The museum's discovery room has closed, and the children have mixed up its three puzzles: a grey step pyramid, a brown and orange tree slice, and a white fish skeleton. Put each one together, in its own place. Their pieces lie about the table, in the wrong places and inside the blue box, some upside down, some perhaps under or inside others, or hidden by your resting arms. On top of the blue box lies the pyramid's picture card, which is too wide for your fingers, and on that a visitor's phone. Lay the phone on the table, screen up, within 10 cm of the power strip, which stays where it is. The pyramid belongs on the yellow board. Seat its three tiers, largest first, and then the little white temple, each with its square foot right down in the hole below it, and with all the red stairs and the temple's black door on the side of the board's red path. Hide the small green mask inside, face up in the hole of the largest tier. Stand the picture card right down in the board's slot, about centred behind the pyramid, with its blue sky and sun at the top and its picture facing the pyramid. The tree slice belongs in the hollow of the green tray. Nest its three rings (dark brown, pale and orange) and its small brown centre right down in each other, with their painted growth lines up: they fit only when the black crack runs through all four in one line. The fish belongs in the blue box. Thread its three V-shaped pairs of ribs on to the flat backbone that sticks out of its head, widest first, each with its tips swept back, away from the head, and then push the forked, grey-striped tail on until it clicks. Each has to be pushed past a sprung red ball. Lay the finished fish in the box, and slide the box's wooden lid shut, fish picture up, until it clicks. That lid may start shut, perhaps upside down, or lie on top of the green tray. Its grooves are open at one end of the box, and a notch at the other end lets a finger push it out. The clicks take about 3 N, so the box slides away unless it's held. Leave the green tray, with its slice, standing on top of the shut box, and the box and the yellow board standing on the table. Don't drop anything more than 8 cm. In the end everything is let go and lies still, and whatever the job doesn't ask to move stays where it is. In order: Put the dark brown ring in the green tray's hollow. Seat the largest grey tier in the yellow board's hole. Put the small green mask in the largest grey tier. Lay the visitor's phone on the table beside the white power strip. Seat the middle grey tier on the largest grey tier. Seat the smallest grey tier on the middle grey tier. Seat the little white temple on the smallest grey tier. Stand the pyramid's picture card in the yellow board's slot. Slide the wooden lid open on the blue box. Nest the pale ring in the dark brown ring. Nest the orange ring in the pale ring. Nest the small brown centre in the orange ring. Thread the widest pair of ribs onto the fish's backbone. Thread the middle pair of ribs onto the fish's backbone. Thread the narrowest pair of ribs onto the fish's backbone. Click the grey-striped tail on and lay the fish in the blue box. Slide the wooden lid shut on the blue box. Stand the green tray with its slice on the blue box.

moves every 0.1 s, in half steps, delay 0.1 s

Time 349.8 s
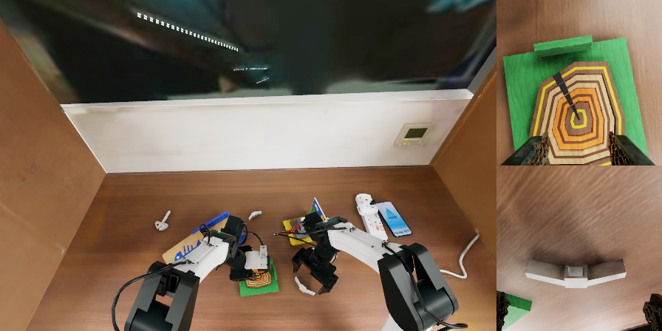C548 R542715311477594475571499430087 L499712318549587496492499400047

L444426535502462492527
L442442543506466492509
L440466537502474494500
L437484533498476494500
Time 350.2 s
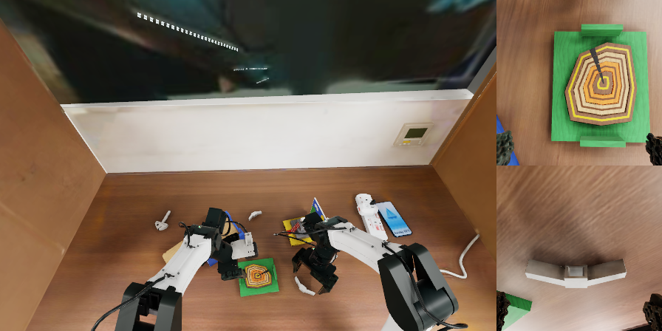C548 R542715311477594475571499430087 L490702324551586507509502400084

L434490537498474494500
L436498537496476494500
L436500535496476494500
L436504537496476494500
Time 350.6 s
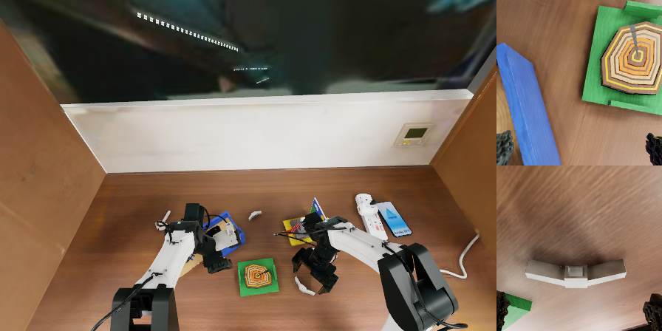C548 R542715311477594475571499430087 L476698331550585516528502404084

L436504537496476494500
L436506539498476492500
L436506541498474492500
L436508543498472492500
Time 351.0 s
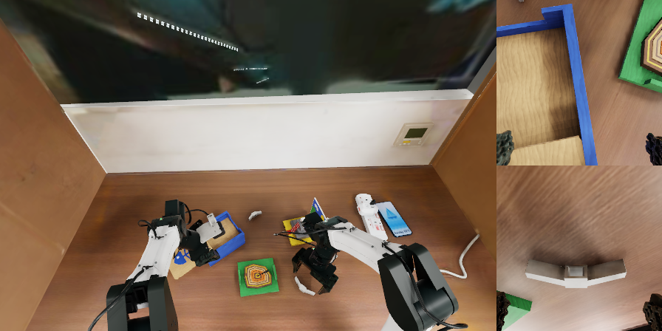C548 R542715311477594475571499430087 L463697337548584525543502410084

L457508532498480492500
L455512534498478492500
L446514537496476490500
L432514543496472490500
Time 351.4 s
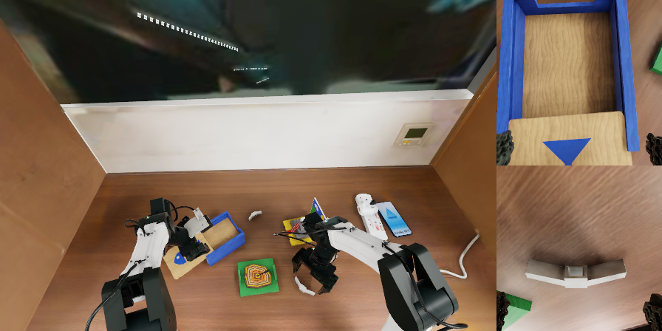C548 R542715311477594475571499430087 L453696343546583532553503415084

L430516543498470490500
L430518543498470490500
L432520541498470490500
L430524541496470492500
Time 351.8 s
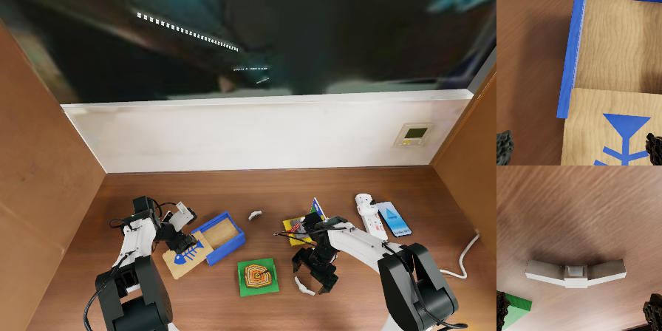C548 R542715311477594475571499430087 L440696350542581540566503425084

L430528539494470492500
L428532539494468494500
L447530528494476494500
L447534526494474494500
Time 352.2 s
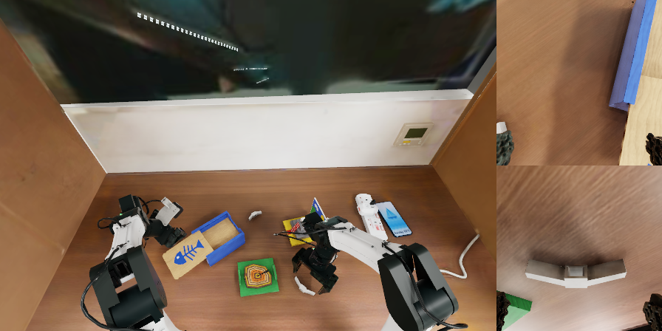C548 R542715311477594475571499430087 L428698356536580547576503436084

L437536533494472494500
L428540537494468492500
L426548537494466492500
L426552537494466492500
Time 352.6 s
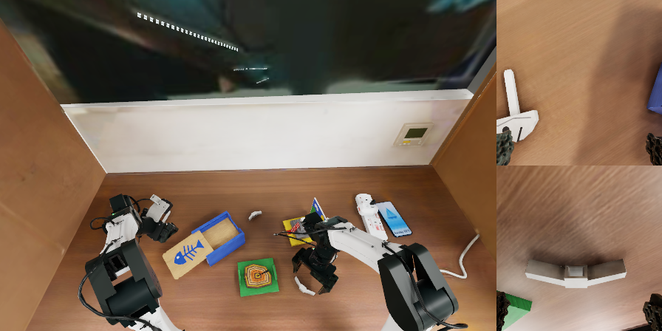C548 R542715311477594475571499430087 L419699361532579552583503445084

L430554537494466490500
L443572525492466490500
L461582514489468488500
L476588503487472487500
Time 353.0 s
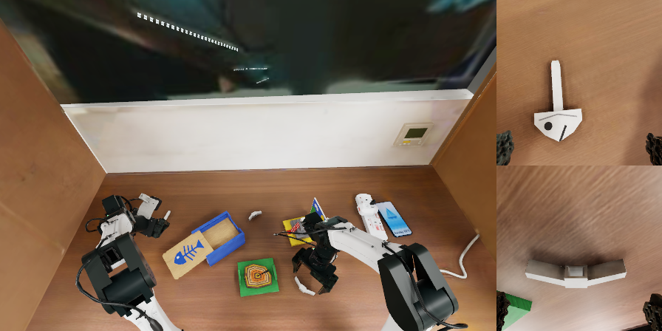C548 R542715311477594475571499430087 L406705368523577559591503460084

L486590493483476487500
L491590486483478487500
L499580480483484487500
L504550492490492492500
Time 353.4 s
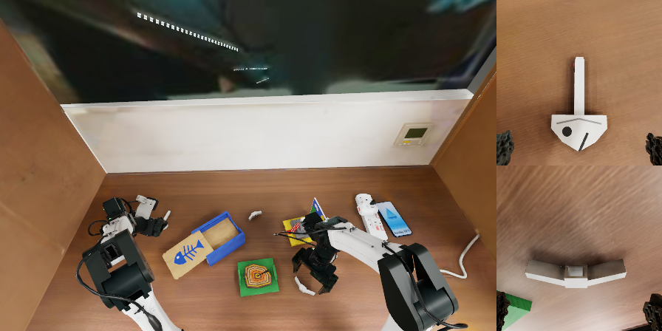C548 R542715311477594475571499430087 L402710371519577561595502469084

L504522506498500500500
L506520506
L506522504
L506522502
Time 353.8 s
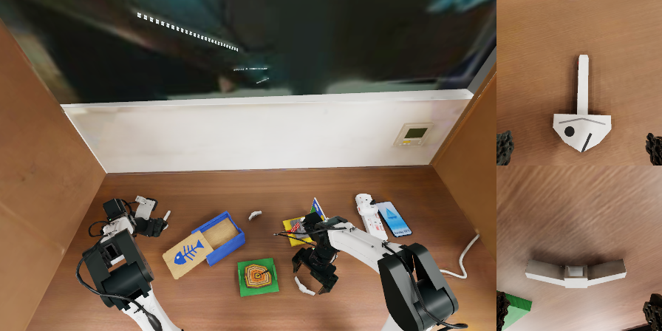C548 R542715311477594475571499430087 L401711371518577562595501470084

L506522500
L506522502
L508522502
L506522500
L506524498
L506522496
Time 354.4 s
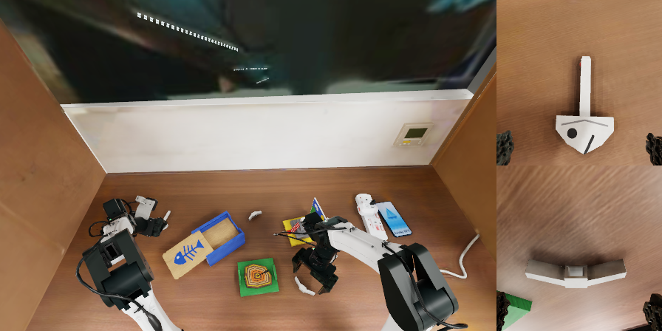C548 R542715311477594475571499430087 L401711371518576562595502470084

L506516496
L506508498
L506506498
L506506498
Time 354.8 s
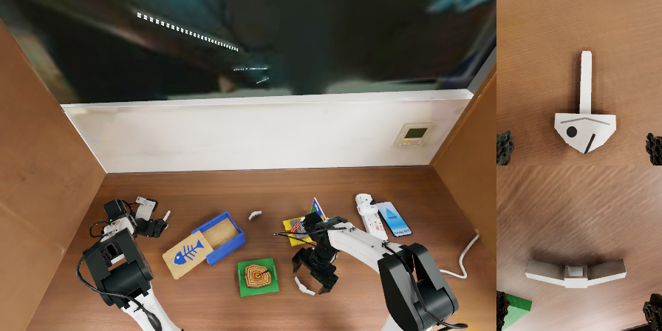C548 R542715311477594475571499430087 L401713371518577561596502470084

L506506498
L506506498
L504504498
L502504498
hold
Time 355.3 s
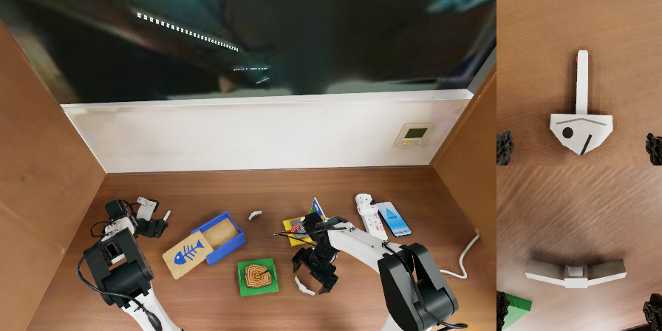C548 R542715311477594475571499430087 L402713371518577561595501470084

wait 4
R498506498 L500506502
R498510498 L500512502
R496514496 L502516502
R498518492 L504516502
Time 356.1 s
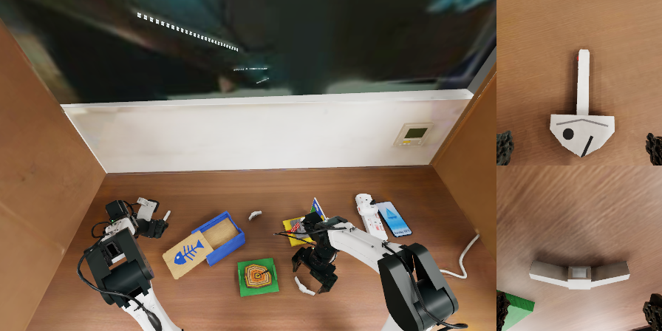C548 R541715312476594477571501430087 L402715371518577561595501470084

R497520488 L504514504
R499522486 L502512504
R499522486 L502508502
R499520486494500498500 L502506502
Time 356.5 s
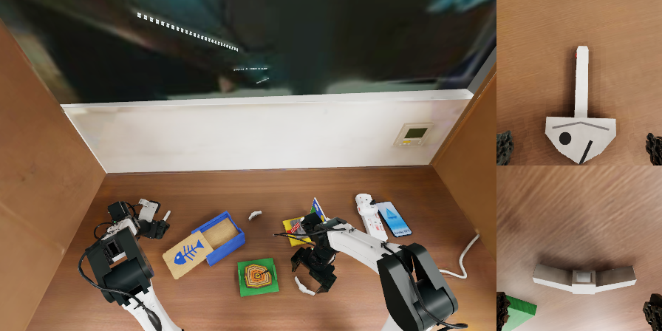C548 R541716313476595478572502430087 L402717372518577561595501470084

R499518488494500498500
R501516488494500498500
R501516486492500498500
R501516486492500498500
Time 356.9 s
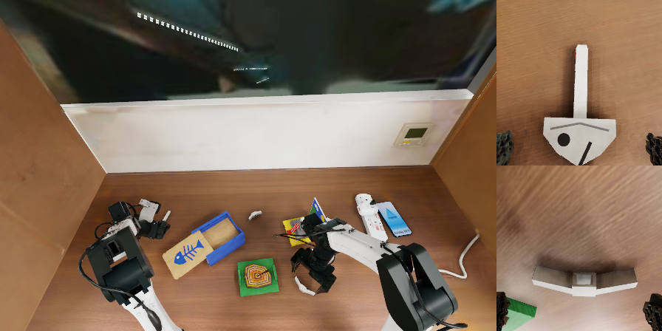C548 R541716312476595478572502430087 L402718372518577561595501470084

R501516486492500498500
R500512490
R498504494
hold
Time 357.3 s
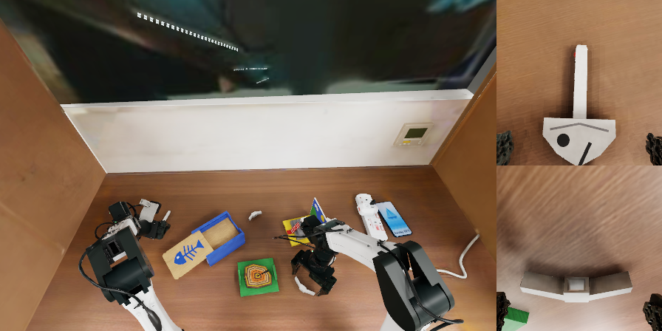C548 R541718311477594476572499430087 L402718372518577561595501470084

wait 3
R498508498 L500508502
R498514498 L500514504
R500518496 L502520502
R500518496 L502520500
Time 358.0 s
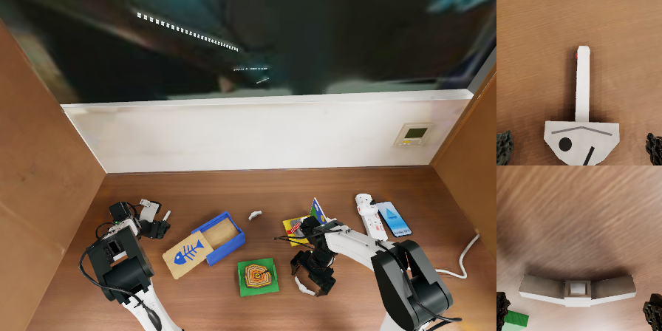C548 R541719311477594476572500430087 L402718373518577561595501470084

R500514498 L502514500
R500512498 L502512500
R500512498 L502512500
R498510500 L502510500
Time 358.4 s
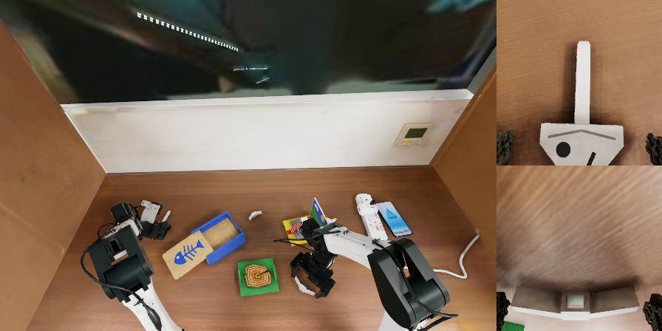C548 R541722311477594475572499430087 L402721373518577561595501470084

R498508498 L502510500
L502506498
hold
hold
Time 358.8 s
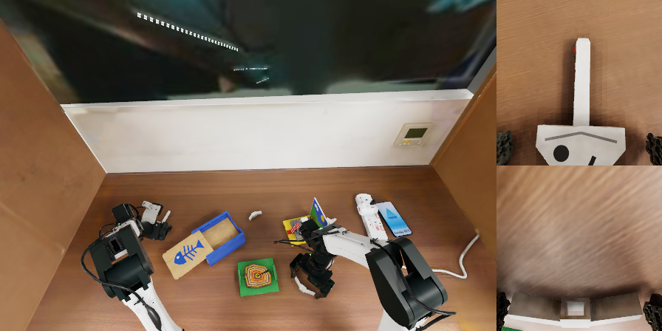C548 R540723310477594475572499430087 L402722373518577561595501470084

hold
R500500500500500500479 L500500500500500500460
R500500500500500500479 L500500500500500500460
R500500500500500500489 L500500500500500500478
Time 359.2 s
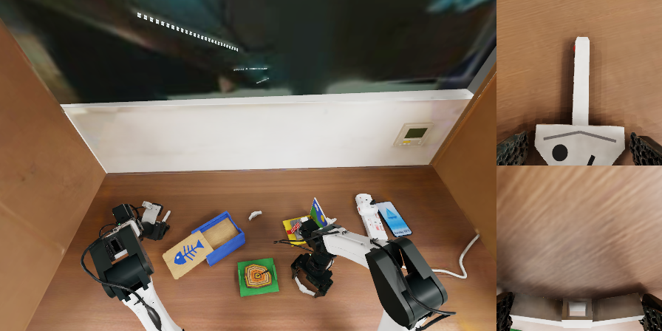C548 R540723310477594475572499430077 L402723373518577561595501470057

R500500500500500500490 L500500500500500500490
R500500500500500500490 L500498500500500500490
L500498500500500500490
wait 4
R496484510506500502490 L500478502504500502490
R491468522512500503490 L498456502506500504490
R493456520510500504490 L504444502508504504490
R491446520510500504490 L508432502510508504490
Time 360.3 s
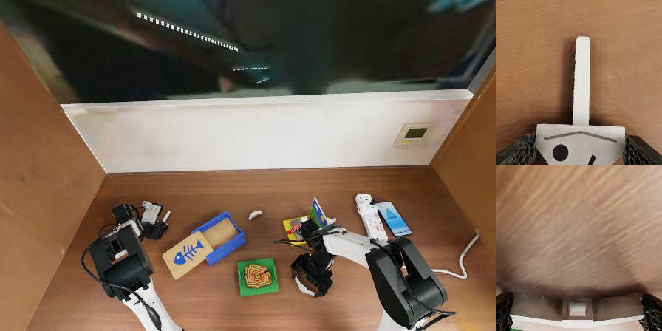C548 R540723310477594475572499430077 L403722373518578560595500470051

R462414546525508513490 L522396491514514507490
R431388571541516522490 L535366482516520509490
R419384576545520524490 L549368474521524511490
R421396570541522522490 L557386473523524513490
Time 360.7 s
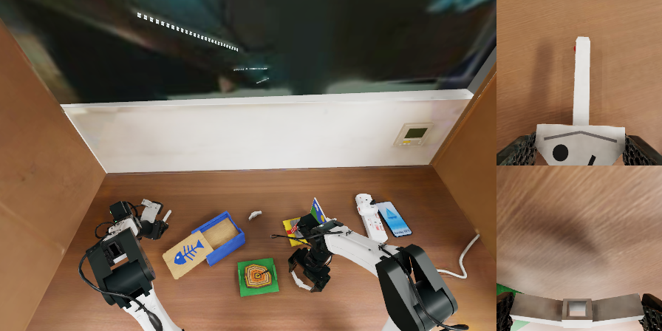C548 R535714314472595484569509429077 L406713369520578559594501467051

R431412561533524519490 L564418461516524509490
R430422549531524519490 L568438459514522507490
R426420545531524519490 L566440459516520509490
R424418539531524519490 L566438463519520511490
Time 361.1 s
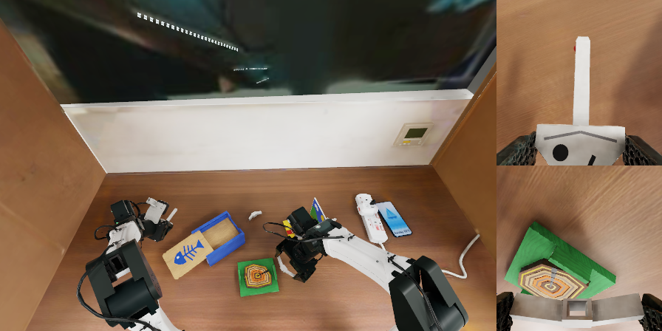C548 R522705321462592502561527426077 L416703362523576561591506458051

R448430534525520513490 L545444478518516509490
R471462515512516505490 L545452474516516509490
R484488501502510502490 L552460462515516511490
R486502493498506500490 L560462455513516511490
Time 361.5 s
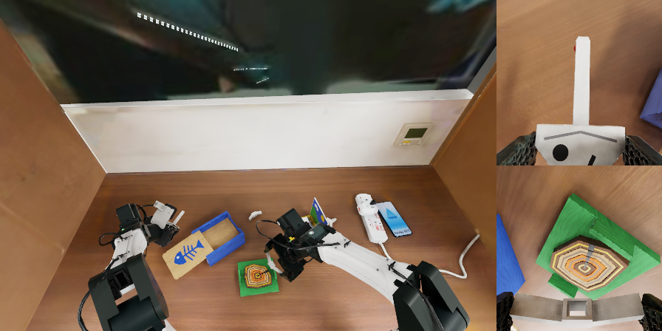C548 R514701322457590509555534424077 L424699356525574562587511453051

R492502494 L562458457515516511490
L562464455515516511490
R504502504 L564470453513516511490
R504500506 L564474451510514510490
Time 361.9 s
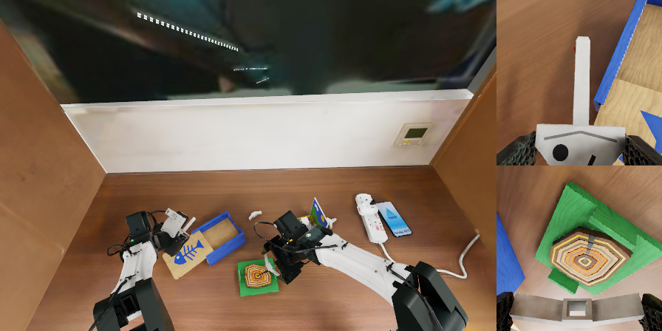C548 R512702321457590509553533422077 L436696348528573562583515446051

R504500506 L562478451508512508490
R504500506 L562482447506510504490
R502500506 L544486462504506502490
R502500504 L544488462506506502490
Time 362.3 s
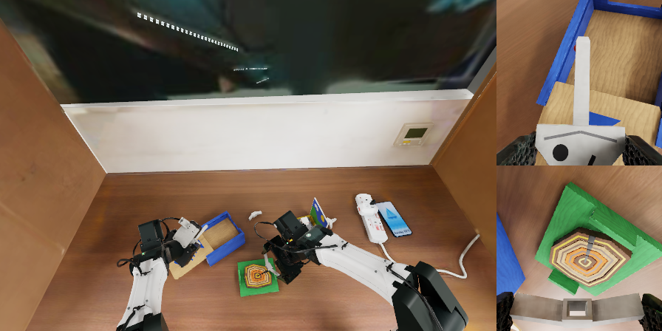C548 R512702321457590509553533422077 L447695340531572562578519440051

L552490458506508504490
L562488449508510506490
L562488449508510506490
L562492447508510506490
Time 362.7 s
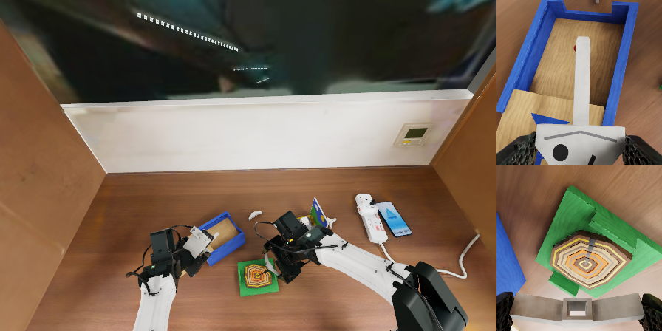C548 R512702321458590510553533422077 L456694333533572561574521436051

L560496449506510504490
L558500449506508504490
L558502449506506504490
L556504451504506504490
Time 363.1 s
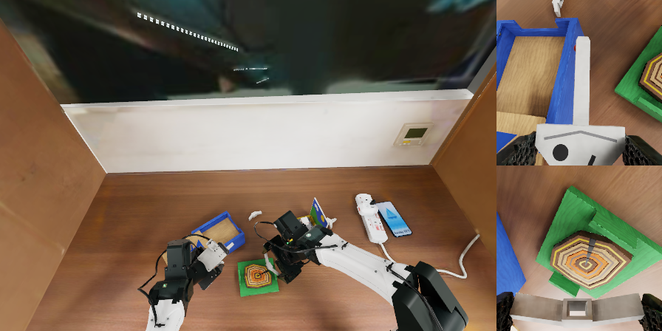C548 R512702321458590510553533422077 L470694323538570561565526429051

L556504455506504504490
L556504457508502504490
L550504462510500504490
L523498483508492502490
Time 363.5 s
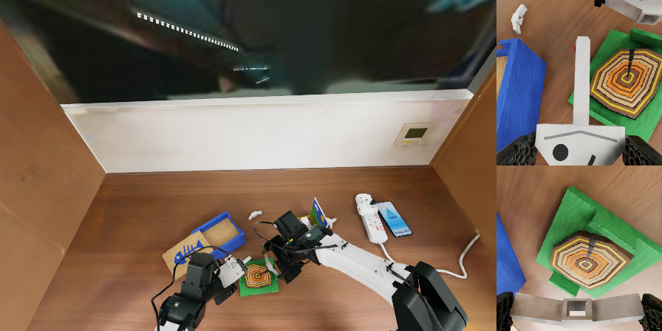C548 R512702321458590510553533422077 L483696314543569558556529423051

L512504491506490502490
L512510493506492502490
L516512489506496502490
L512510491508496500490
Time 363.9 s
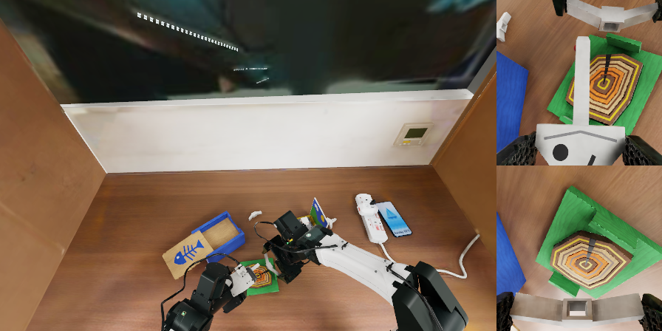C548 R512702321458590510553533422077 L487698310543569558555531422051

L510504496508496500490
L506502498506496500490
L504502500504496500490
L502504500502494502490
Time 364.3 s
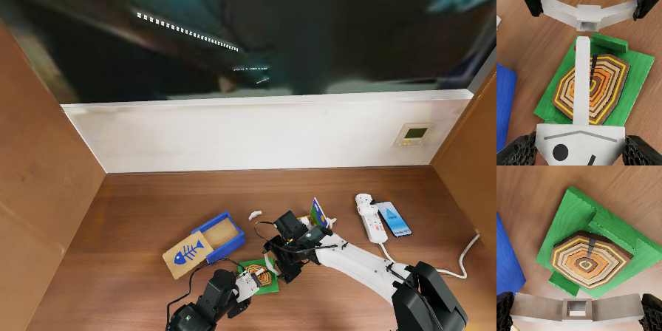C548 R512702321458590510553533422077 L491701308544568558553533422051

L500508500
L500508502502496502490
L498506504
L498500504
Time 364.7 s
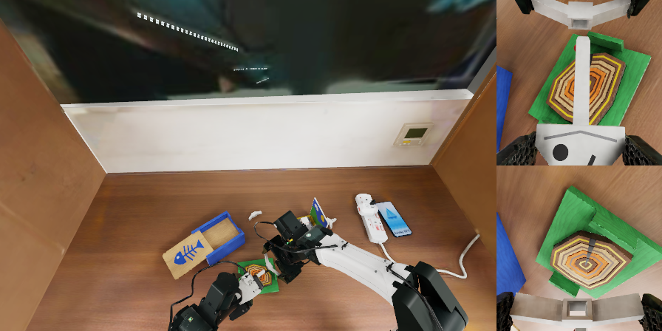C548 R512702321458590510553533422077 L491702307543569558553533422051

L498496504
L496494504
L496494506
L496494506
